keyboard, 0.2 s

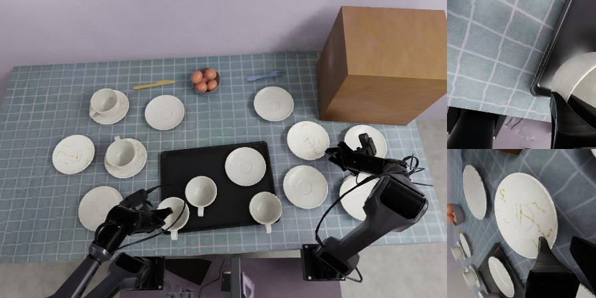R 362 977 363, -51 71 49, 51 71 -49, 31. L -221 949 130, 18 98 11, 88 -21 42, 6. Camera 1033, -2 93 37, 100 2 0

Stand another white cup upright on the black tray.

L> f9 x6
